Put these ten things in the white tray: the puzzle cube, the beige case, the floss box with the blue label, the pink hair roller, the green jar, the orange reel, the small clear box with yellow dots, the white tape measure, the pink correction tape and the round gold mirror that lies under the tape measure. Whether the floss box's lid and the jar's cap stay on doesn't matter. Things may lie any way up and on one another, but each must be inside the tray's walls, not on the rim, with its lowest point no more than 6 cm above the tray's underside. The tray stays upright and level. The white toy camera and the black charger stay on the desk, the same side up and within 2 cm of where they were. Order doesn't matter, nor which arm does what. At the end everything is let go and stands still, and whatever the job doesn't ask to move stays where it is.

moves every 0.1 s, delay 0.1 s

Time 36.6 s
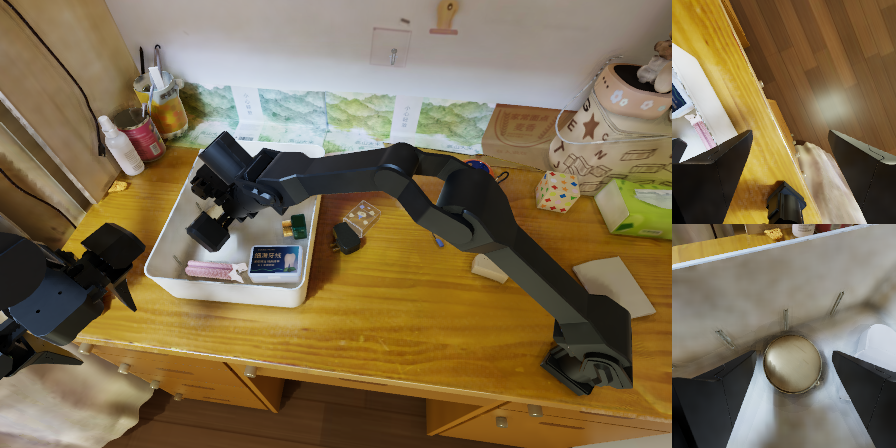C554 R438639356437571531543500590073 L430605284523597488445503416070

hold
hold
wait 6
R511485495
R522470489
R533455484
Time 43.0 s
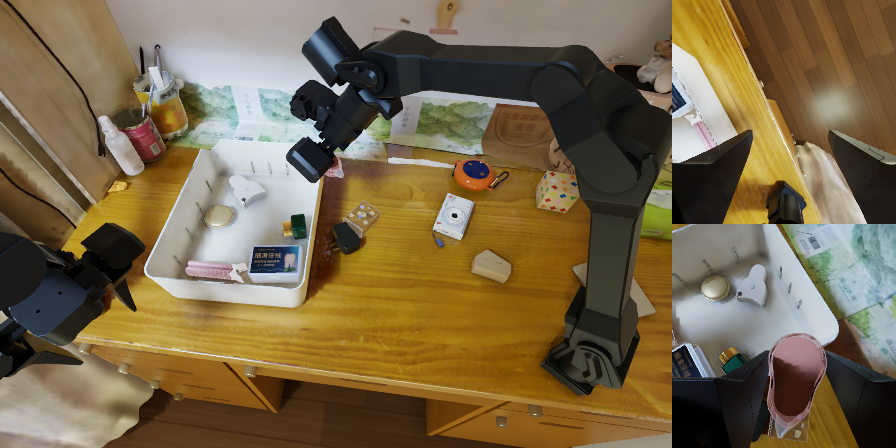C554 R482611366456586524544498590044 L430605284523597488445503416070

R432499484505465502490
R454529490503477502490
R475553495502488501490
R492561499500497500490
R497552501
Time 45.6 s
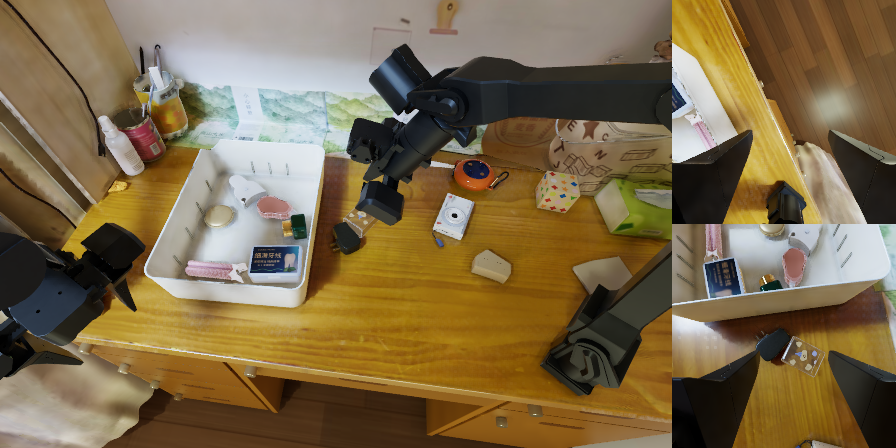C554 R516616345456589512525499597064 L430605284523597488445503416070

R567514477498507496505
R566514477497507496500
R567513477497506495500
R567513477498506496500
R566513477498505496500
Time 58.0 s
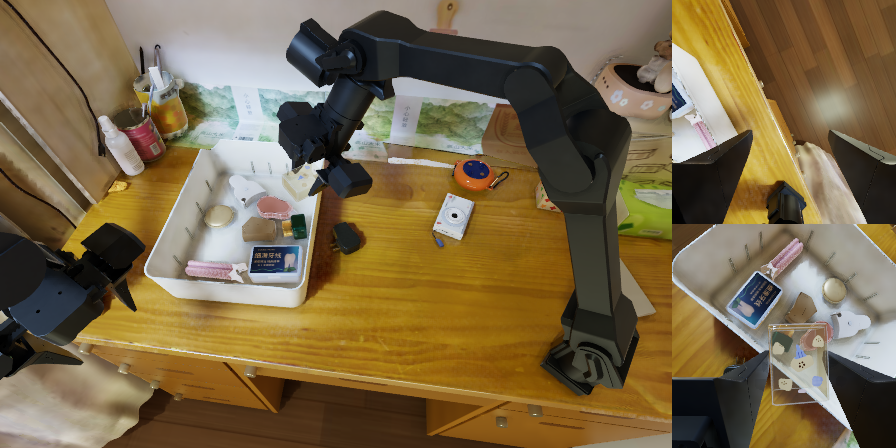C554 R481612348455589490446482582045 L430605284523597488445503416070

R429502484500519511490
R430504486500518510490
R441522488500515508490
R453540491500512507490
R474549496500507504490
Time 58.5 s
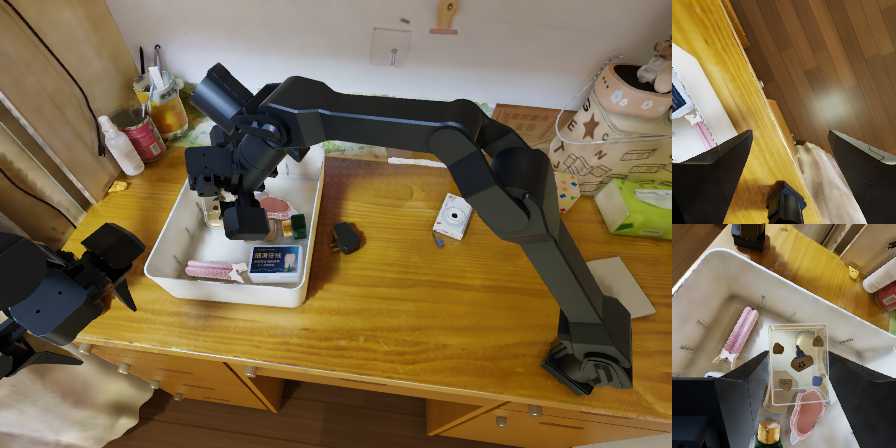C554 R445621340441580509477473594045 L430605284523597488445503416070

R490549500
R498535501
R499525501
R500513500500500500516
R500505501500500500516
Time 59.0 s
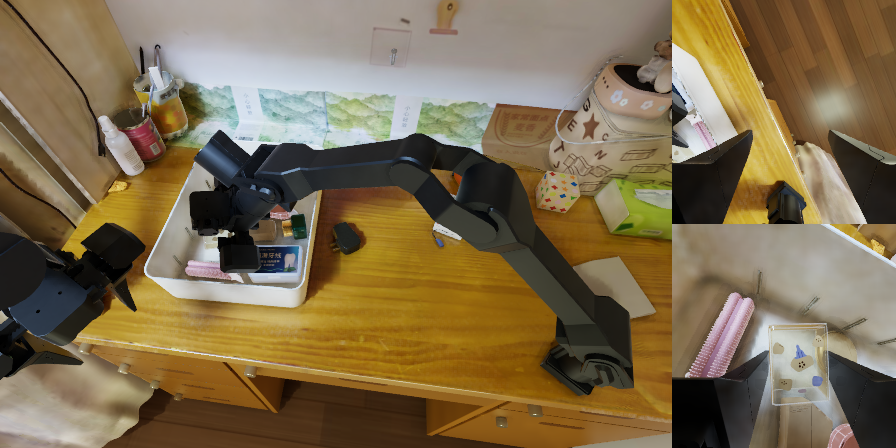C554 R443638340441580510480473594045 L430605284523597488445503416070

R500501500500500499515
hold
hold
hold
hold
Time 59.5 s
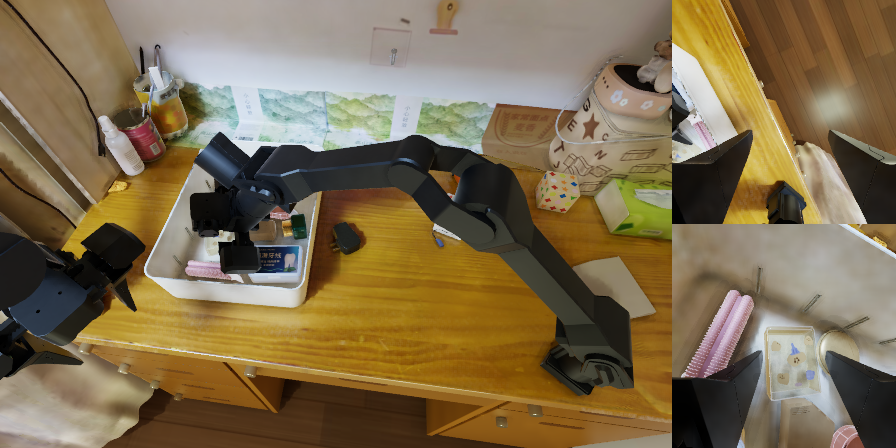C554 R443638340441580510480473594058 L430605284523597488445503416070

hold
R510485499
R519470496
R529454495
R534446495
R546455500498505499500
R555464506496510498500
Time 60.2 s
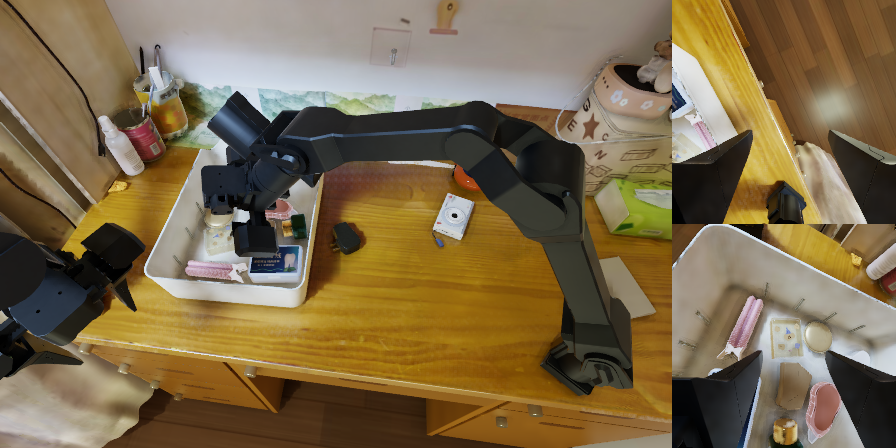C554 R458616339442580511481473595058 L430605284523597488445503416070

R562485514495513497507
R564500520495514496507
R565509523494514496506
R565510524494515496500
R565510524494516496506
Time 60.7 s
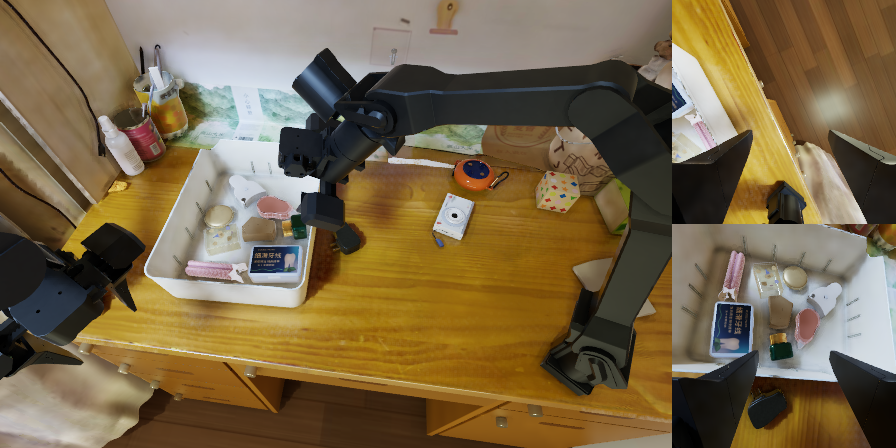C554 R490614348450585517504483598067 L430605284523597488445503416070

R565510524494517496505
R565510524493517496506
R565510523493517496500
R565509522494517496506
R565509523494517496500
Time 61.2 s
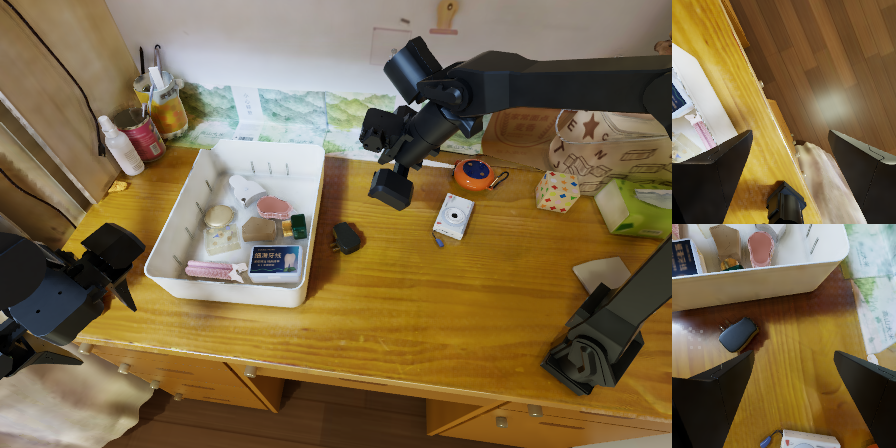C554 R522618360462590520533493594075 L430605284523597488445503416070

R565509523494517496506
R565509523494516497500
R565509522494514497506
R565509523495514497500
R564507522496512497500
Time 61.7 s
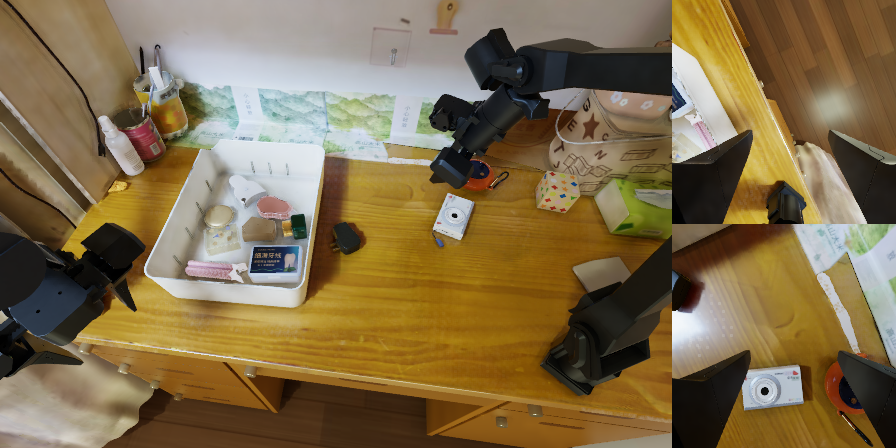C554 R555622371473594520557499582083 L430605284523597488445503416070

R563507522496511497500
R550505518497507498500
R538505514498505499500
R519502507
R506501502
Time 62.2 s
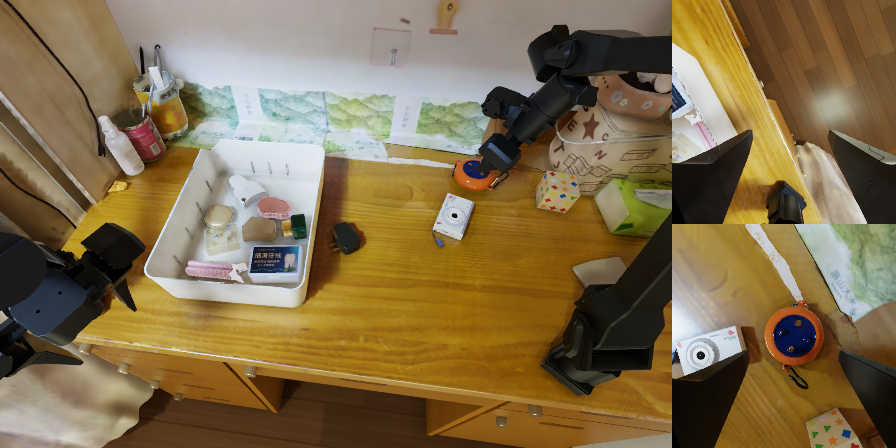C554 R578625379477596519567501575083 L430605284523597488445503416070

hold
hold
hold
hold
R498511503
R495522505
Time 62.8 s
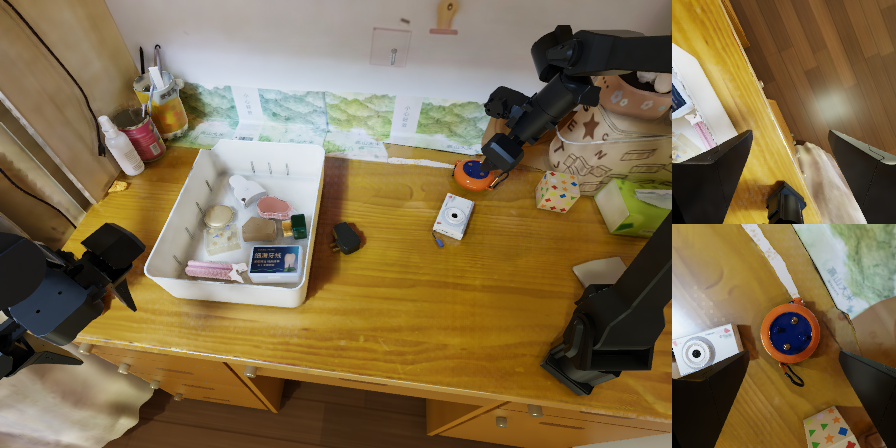C554 R577626379477596519566501575083 L430605284523597488445503416070

R493529506
R492530507
R494526506
R495522505
R497516504
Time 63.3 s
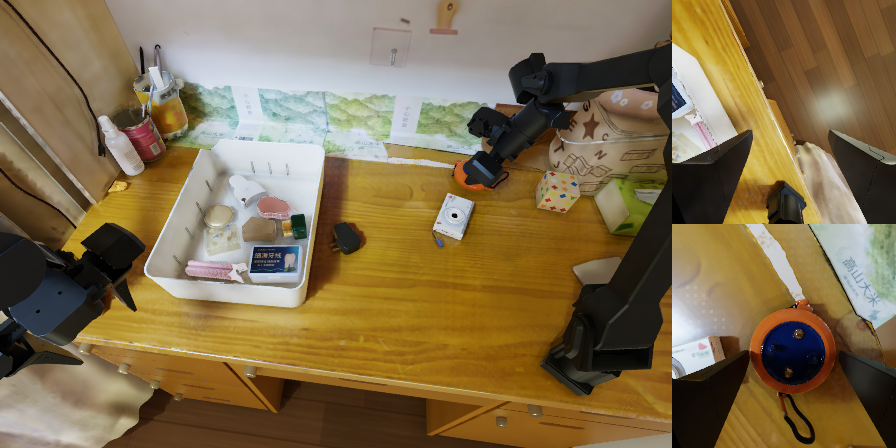C554 R574639382477596519566501575083 L430605284523597488445503416070

R497512503
R498506501500500499460
R499503500500500499460
R501501500500500500460
R501501500500500500460
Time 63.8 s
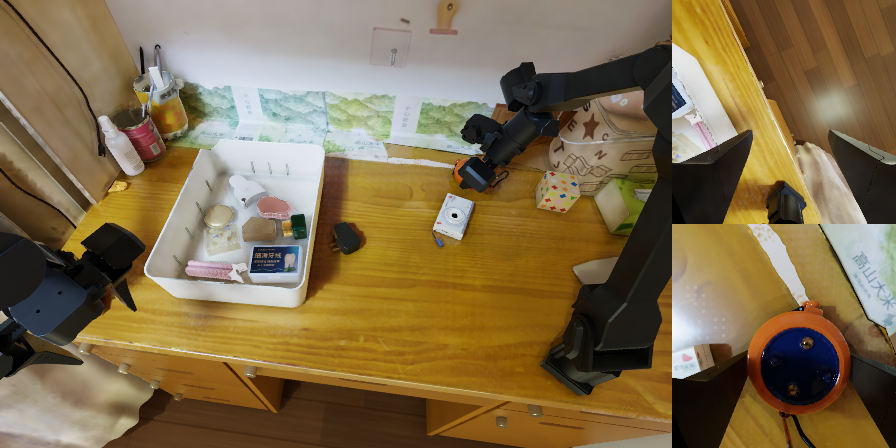C554 R573642383478596519566501575078 L430605284523597488445503416070

R500501499500500500460
R495483498
R490466496
R486451496
R485447494
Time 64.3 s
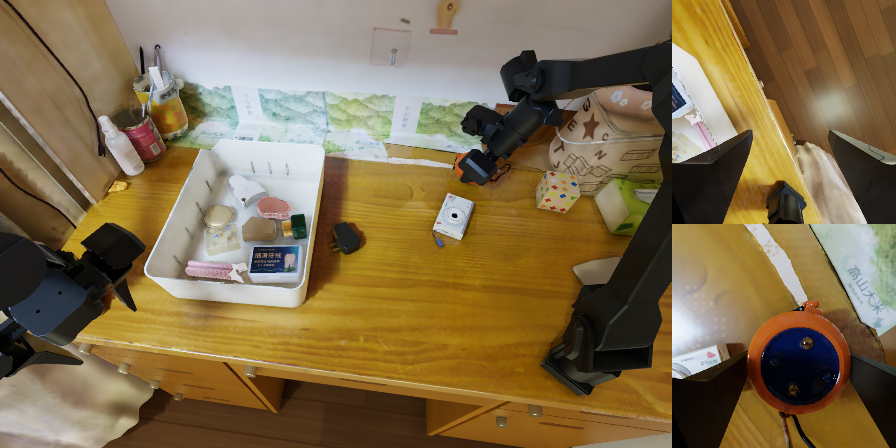C554 R570634382478596518566501575078 L430605284523597488445503416070

R490467497
R496488499
hold
hold
hold
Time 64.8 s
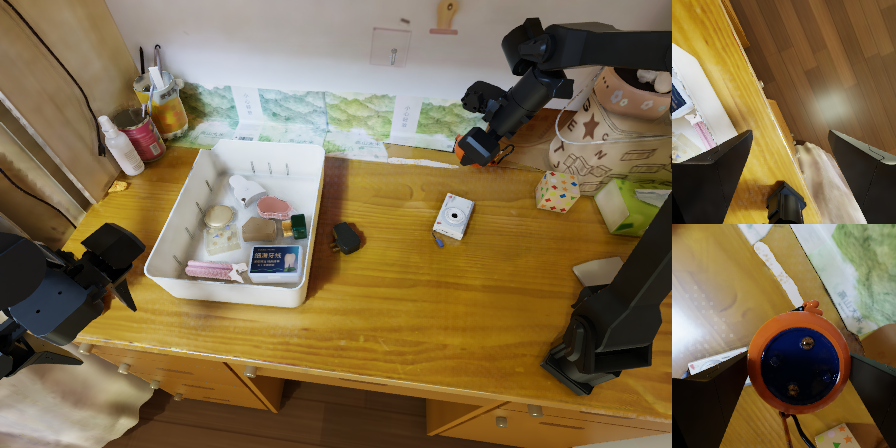C554 R567624381478596519566501575078 L430605284523597488445503416070

hold
R486498493500497500490
R473497486500495500490
R455494477500492501490
R446493472500490501490
R440492468500486500490
R438492467500484500490
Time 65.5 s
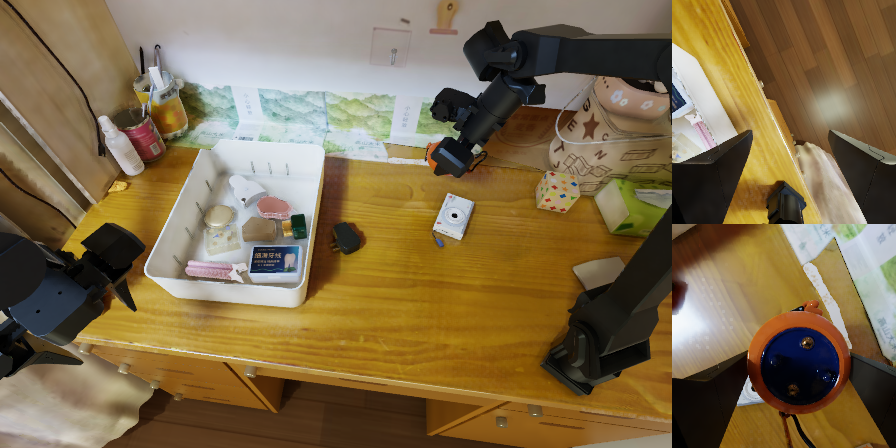C554 R546621370475596515554501584078 L430605284523597488445503416070

R438492467500482500490
R438491467500481500490
R438491467500481500490
R437491466500480501490
R438490467500480501490
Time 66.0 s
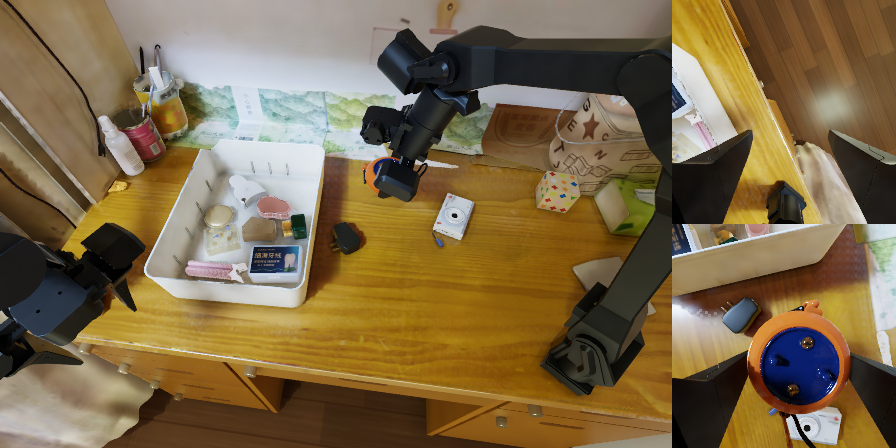C554 R515617353472596506524500597078 L430605284523597488445503416070

R439490467500480500490
R439490467500481500490
R439490467501482500490
R439492467501483500490
R438492467500484500490
